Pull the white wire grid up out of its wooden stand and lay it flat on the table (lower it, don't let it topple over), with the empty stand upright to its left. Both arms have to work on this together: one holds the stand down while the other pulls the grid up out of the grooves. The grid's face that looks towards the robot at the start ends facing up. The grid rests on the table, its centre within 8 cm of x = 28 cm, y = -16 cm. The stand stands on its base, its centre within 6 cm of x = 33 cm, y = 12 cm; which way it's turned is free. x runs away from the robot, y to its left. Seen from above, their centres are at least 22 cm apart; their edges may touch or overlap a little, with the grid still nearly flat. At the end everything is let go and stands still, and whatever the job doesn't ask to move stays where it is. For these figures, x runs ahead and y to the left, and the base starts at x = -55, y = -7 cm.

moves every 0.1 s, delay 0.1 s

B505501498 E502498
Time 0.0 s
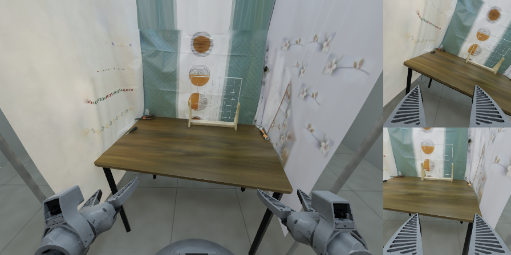C529 R570602334500539592600499501119e548557173 L439599336500535594594469512119e455557173 E500530

B509503498
B514504498
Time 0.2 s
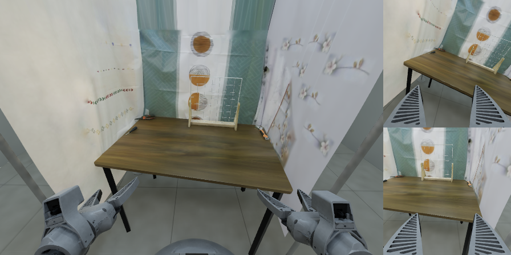C529 R570602334500539592600499501119e548557173 L439599336500535594594469512119e455557173 E500530

B518506498
B520507497
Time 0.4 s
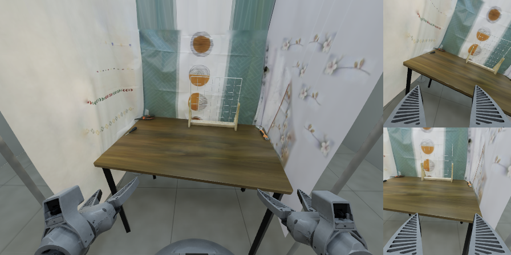C529 R570602334500539592600499501119e548557173 L439599336500535594594469512119e455557173 E500530

B521508497
B522508497
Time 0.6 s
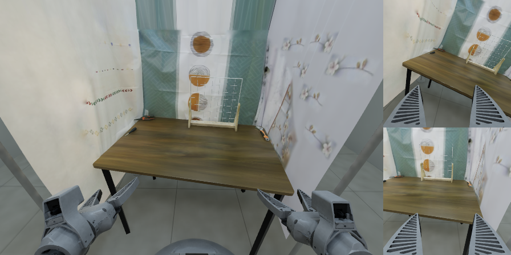C529 R570602334500539592600499501119e548557173 L439599336500535594594469512119e455557173 E500530

B522509498
B522509498
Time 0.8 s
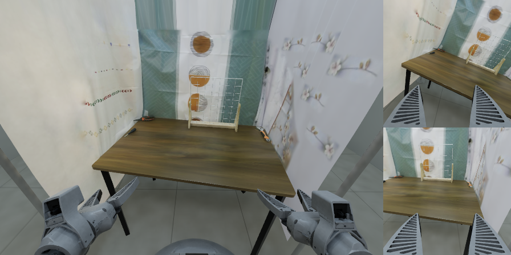C529 R570602334500539592600499501119e548557173 L439599336500535594594469512119e455557173 E500530

B521509498
B521509497
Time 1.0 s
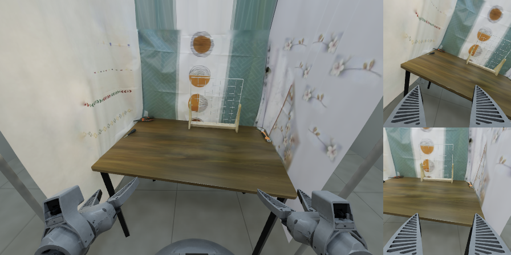C529 R570602334500539592600499501119e548557173 L439599336500535594594469512119e455557173 E500530

B521509497
B521508497
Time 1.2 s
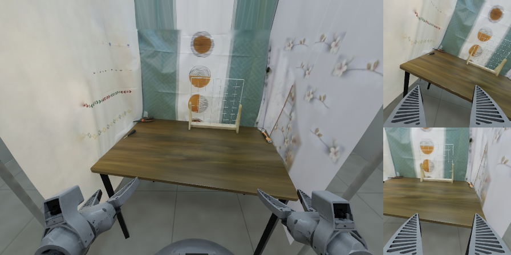C529 R570602334500539592600499501119e548557173 L439599336500535594594469512119e455557173 E500530

B521508498
B521508498
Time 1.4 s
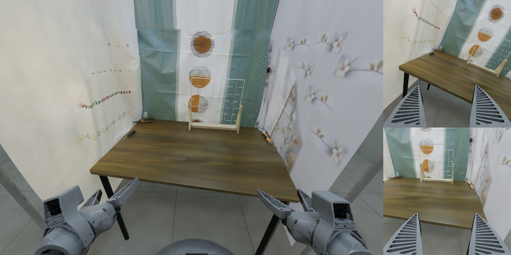C529 R570602334500539592600499501119e548557173 L439599336500535594594469512119e455557173 E500530

B521509498
B521509497
